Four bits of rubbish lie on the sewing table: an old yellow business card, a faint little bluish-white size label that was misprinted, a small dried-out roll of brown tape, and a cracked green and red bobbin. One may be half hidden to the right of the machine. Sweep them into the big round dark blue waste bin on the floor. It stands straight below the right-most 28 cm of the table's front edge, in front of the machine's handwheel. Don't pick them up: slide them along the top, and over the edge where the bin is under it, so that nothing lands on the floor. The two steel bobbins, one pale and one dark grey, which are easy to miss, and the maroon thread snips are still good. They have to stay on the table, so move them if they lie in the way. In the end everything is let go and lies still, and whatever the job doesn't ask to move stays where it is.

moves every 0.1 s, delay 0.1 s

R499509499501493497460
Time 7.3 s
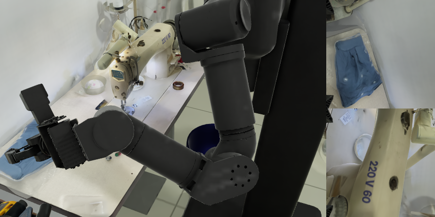C537 R523653568422561510514502599108e640604511 L418646407442555561573502568109e533633373

R499517498503486495460
R499522498504483493460e506484549
R499523496503483493460e503483550
R499523495503483493460
R500524496503483492462
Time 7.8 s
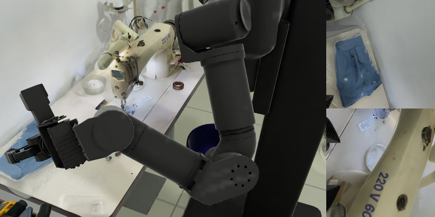C537 R522662567428569493486495599051e641599530 L418646407442555561573502568109e533633373

R500523496503483492475
R499522497503483493489
R499522497503483494500
R499522497503483493500
R499522496503483493500
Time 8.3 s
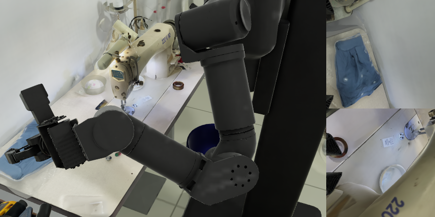C537 R522673565442578477456494590027e636595550 L418646407442555561573502568109e533633373

R498522497503483493500
R499523497503483493500
R499522497503483493500
R500520496503484494500
R500517497503487495500
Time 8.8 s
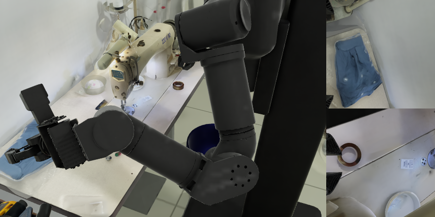C537 R521683564458585468433496575027e626592565 L418646407442555561573502568109e533633373

R500514498502489496500
R500508499501494497500
R500507500501495498500
R500507498501494498500
R501507499501495498500
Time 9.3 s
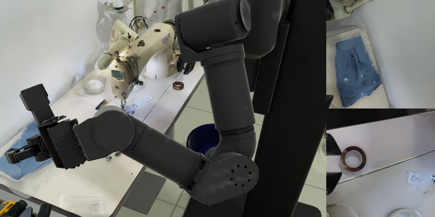C537 R521688563468588465423498564027e619590574 L418646407442555561573502568109e533633373

R500506499501496498500
R501506499501496498500
R500505499501495498500
R500506499501495498500
R499504500501497499500
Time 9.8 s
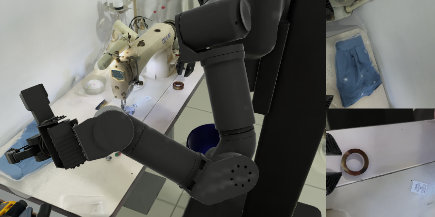C537 R521692563475590464418500557027e613588578 L418646407442555561573502568109e533633373

hold
hold
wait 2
R491500488498504501500
R481500476496507503500
R481499473495506503500
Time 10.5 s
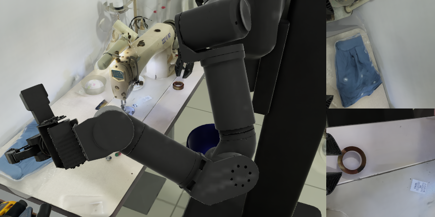C537 R518692559471588463421499561027e611590579 L418646407442555561573502568109e533633373

R480499474495507504500
R477500472495508504500
R481500473495507503500
R486508483498503503500
R491517490
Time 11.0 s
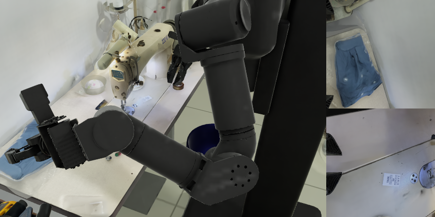C537 R509693548463584461428500569027e609596578 L418646407442555561573502568109e533633373

R497516496
R500509500
R508504512500502499500
R516502520501504498500
R522501525503498497500
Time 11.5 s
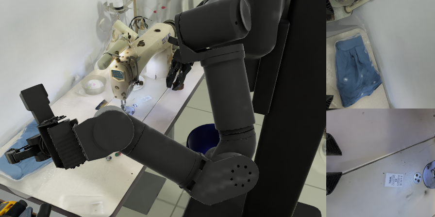C537 R511698551462584463430499571027e608598577 L418646407442555561573502568109e533633373

R525502523504490496500
R523502522505486496500
R521502519506484495500
R524502521505483496500
R527501525503482498500
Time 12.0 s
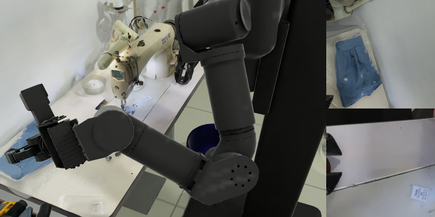C537 R521698560476589461414499551027e608588582 L418646407442555561573502568109e533633373

R520503518502490499500
R518502520500496499500
R521500523499496500500
R521502528500498500500
R518502525496506502500
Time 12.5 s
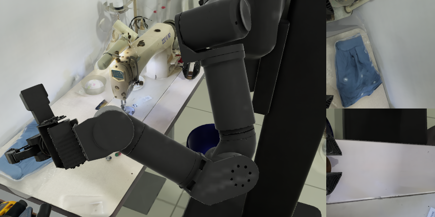C537 R532698571482589458408500540027e610586581 L418646407442555561573502568109e533633373

R517501527492512503500
R520502529494517502500
R519502530498518501500
R520501527499517501500
R521501526500517500500
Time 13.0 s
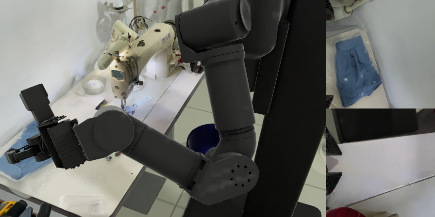C537 R540698584467585458421499562027e617589575 L418646407442555561573502568109e533633373

R522500524499514500500
R522500522499512501500
R522501521499508501500
R523501518500505500500
R523498516
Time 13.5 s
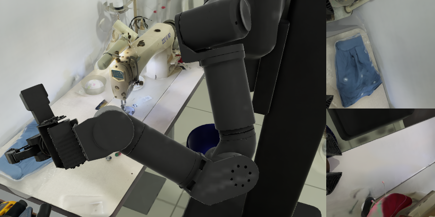C537 R549698594459584464433499574027e623590570 L418646407442555561573502568109e533633373

R524496512
R517497507
R509483497
R504468489
R503476492
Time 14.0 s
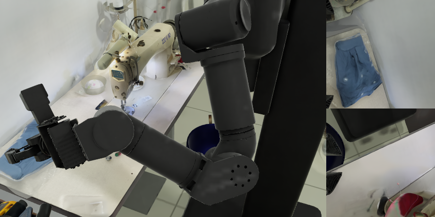C537 R556691596459584465434500575027e627588567 L418646407442555561573502568109e533633373

R503491497
R502499499
hold
hold
hold
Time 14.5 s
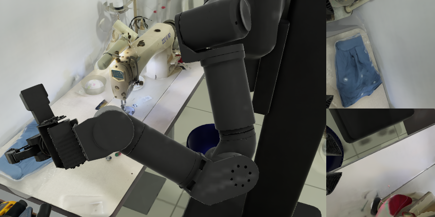C537 R557689595459584465434499575027e630586564 L418646407442555561573502568109e533633373

R490501489499504501474
R479501478498507502474
R476500472498507503482
R477500472499507503500
R476500471499508503500
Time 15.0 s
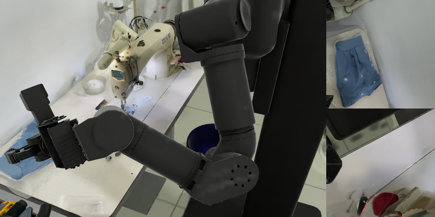C537 R548689587452582469443498582000e633586561 L418646407442555561573502568109e533633373

R476500471498507503500
R476500471498507503500
R475500472498508503500
R475500472498507503500
R474500472498507503500
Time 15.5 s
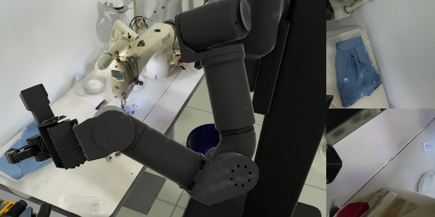C537 R536689574444579475456498590000e635589556 L418646407442555561573502568109e533633373

R473500471498508503500
R474499472499507503500
R474499472499507504500
R473499471498507504500
R475500471498507503500
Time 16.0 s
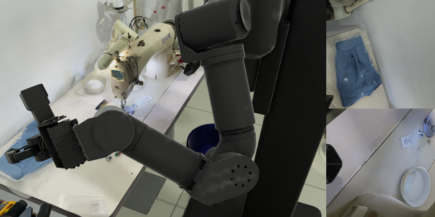C537 R523690561437576482469497595000e635595553 L418646407442555561573502568109e533633373

R474499472498507503500
R473499470498508504500
R473499471498507504500
R473499471498507503500
R473498472498507503500
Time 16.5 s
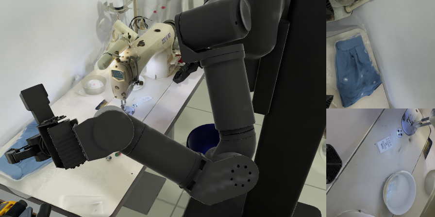C537 R511691549432573490483498599000e632605548 L418646407442555561573502568109e533633373

R474497472498506504500
R483498482499504503500
R486499486499504502500
R487500488500504501500
R486499486499503502500
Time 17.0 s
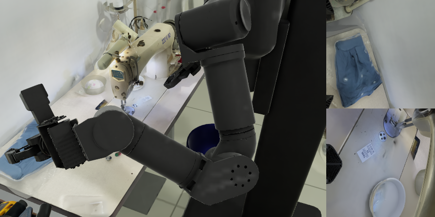C537 R503691540429570496493499600000e628615542 L418646407442555561573502568109e533633373

R488498489499502502500
R492499492500502501500
R493500494500502501500
R494499494
R495500495500501501500
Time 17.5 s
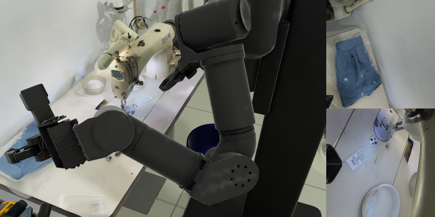C537 R499690536427569497496500600000e626619539 L418646407442555561573502568109e533633373

R496500496
R496500495500502500500
R495500497
R495499496
R497499499
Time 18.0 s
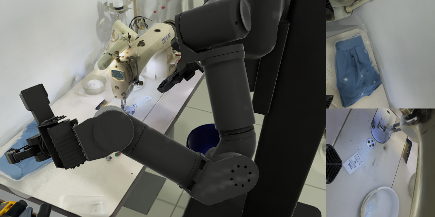C537 R497690534427569499498500600000e624622537 L418646407442555561573502568109e533633373

hold
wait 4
R486504499500498503500
R472509498499496506500
R471510499499496506500
R475508500500497505500
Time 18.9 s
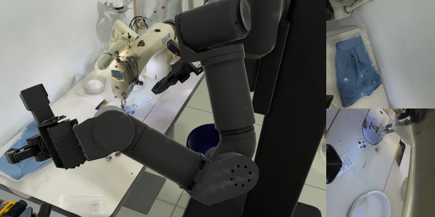C537 R489693534423564495494500600000e620625538 L418646407442555561573502568109e533633373

R478507499500497504500
R481506498500498503500
R484504499500498503500
R487503498499498503500
R490504500
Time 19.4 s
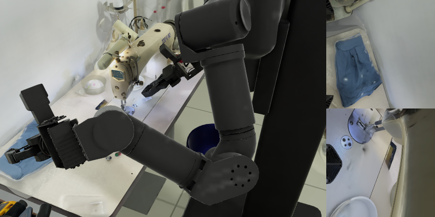C537 R480695533420559492490500600000e613630539 L418646407442555561573502568109e533633373

R495505500
R498505500
R500506500
R500504499
R500504499
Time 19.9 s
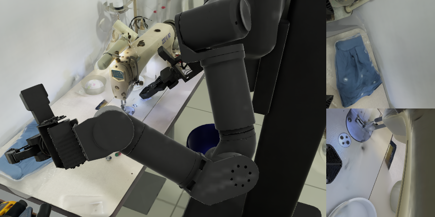C537 R479698533420559492490500600000e611631539 L418646407442555561573502568109e533633373

R500504500
R500504500
R501505500
R502505500
R502504500
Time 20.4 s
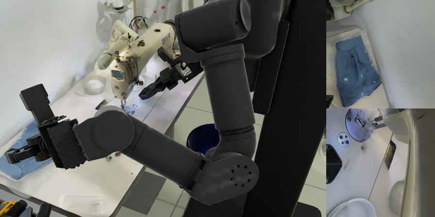C537 R478698533419558492490500599000e611631539 L418646407442555561573502568109e533633373

R503504500
R503504500
R503504500
R503504500
R502504500
R502504500
R502503500
R502503500
R502503500
R502503500
R502503500
R502504500
R502503500
R502502500
R502501500
R510502505501500494500
R517502510501500488500
R524502515502499487500
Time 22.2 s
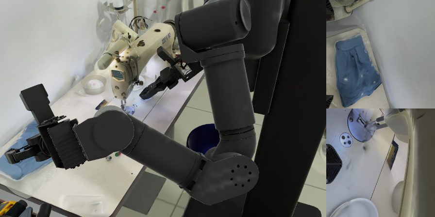C537 R481698534424564491490501599000e612630541 L418646407442555561573502568109e533633373

R526502519503499489500
R529502520502496490500
R531502519502494490500
R532503520503490492500
R532503518502486493500
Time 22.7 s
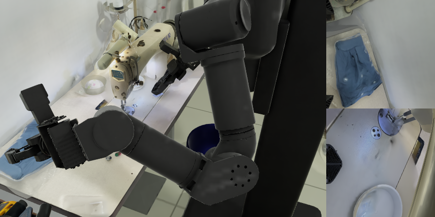C537 R494698542436576487480500598000e614623551 L418646407442555561573502568109e533633373

R532503518503485491500
R531503519505485490500
R531502518504486493500
R531503518502486496500
R532503520501489498500
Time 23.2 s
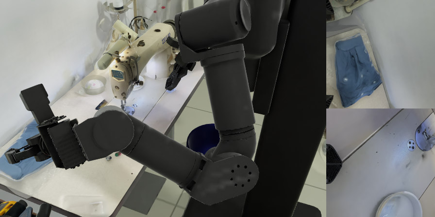C537 R508698549450583474454500589000e618608564 L418646407442555561573502568109e533633373

R531503523501493499500
R531503524501497499500
R529503526
R527503527
R525503528
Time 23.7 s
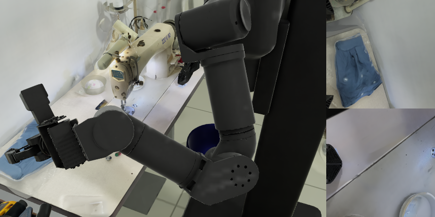C537 R521698560452583471448500585000e624597566 L418646407442555561573502568109e533633373

R524503531501502499500
R523503532501504499500
R522503533501505499500
R521503533501505499500
R521503533501500499500
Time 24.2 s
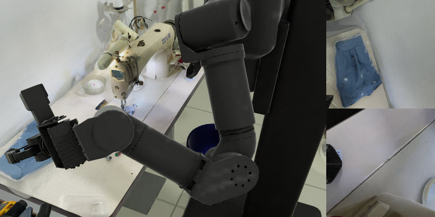C537 R531699575451583474452500588000e627594564 L418646407442555561573502568109e533633373

R522502531501496499500
R523502531501493499500
R524502530501491499500
R523502529501494499500
R523502527501497499500
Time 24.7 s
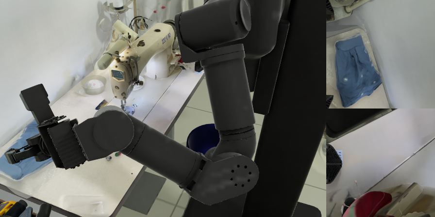C537 R542699588454583468442500582000e627593565 L418646407442555561573502568109e533633373

R523502524
R523502522
R522502520
R522502519
R523502518
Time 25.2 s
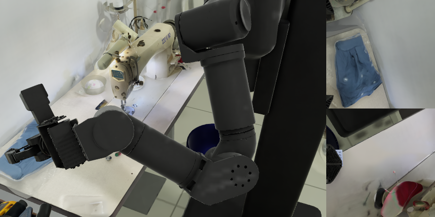C537 R553699599455583468441500581000e626593566 L418646407442555561573502568109e533633373

R523502517
R523497512
R522493507
R500500500500500500500
R500500500500500500500
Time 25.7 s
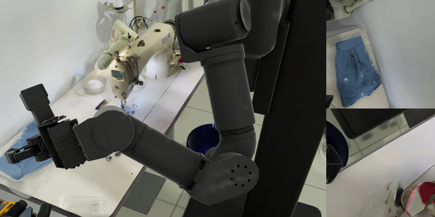C537 R563700604457585469444502583000e626593566 L418646407442555561573502568109e533633373

R493494495500496503500
R500496500
R497498499
R495497499
R495497499
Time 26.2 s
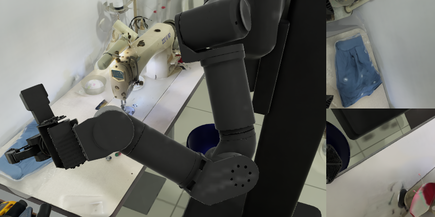C537 R562699603456584468442501581000e626593566 L418646407442555561573502568109e533633373

R495497499
R497498499
R498499500
hold
hold
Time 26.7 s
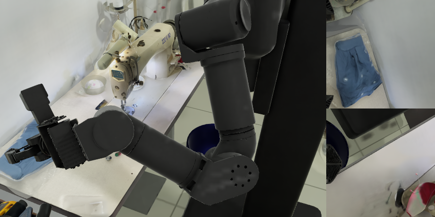C537 R561698603456583468441500581000e626593565 L418646407442555561573502568109e533633373

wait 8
R498499501500502500500e501499499
R495497503500506501500e504499497
R491493507500510502500e508499492
R491490510500515502500e511498488
R490486513500519503500e514496485
R494483514499521502500e516495482
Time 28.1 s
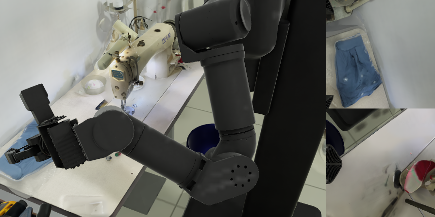C537 R557694607447582478460498592000e630592561 L418646407442555561573502568109e533633373

R500481515499522501500e518493480
R505478514500522500500e518491478
R511478511500521498500e518488477
R515478507500519497500e517487477
R518479504500517496500e515487478
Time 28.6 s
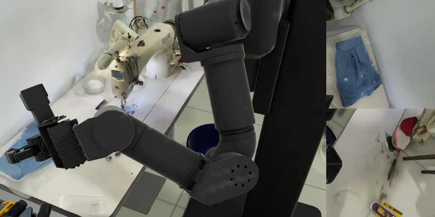C537 R560685614444583499498500600000e638588551 L418646407442555561573502568109e533633373

R520481501500515496500e513487480
R518484499500512496500e510488483
R516488497500508496500e508491487
R509492498500504498500e505494492
R504496499e502497497
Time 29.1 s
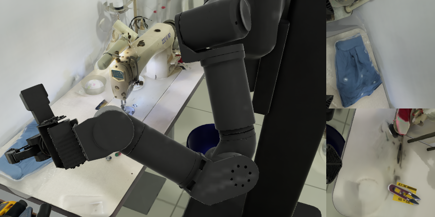C537 R568678614450586508517500599000e642584544 L418646407442555561573502568109e533633373

R502498500
hold
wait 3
R488504507499504498540
R476508515499508497540
R463508518500507498537
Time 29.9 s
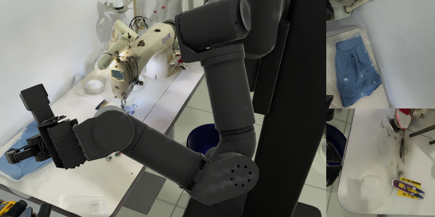C537 R565680617454588511524500597025e641585547 L418646407442555561573502568109e533633373

R474505512500504499519
R475505512499504499508
R474509517499508498500
R465509519499508498500
R475505513499504499500
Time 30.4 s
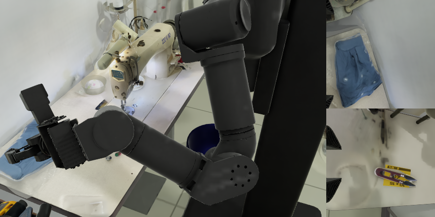C537 R552685624459590515536501593044e631593559 L418646407442555561573502568109e533633373

R475504514500504499500
R473509517499508498500
R466508518499508498500
R475504514500505499500
R479503511500504499500
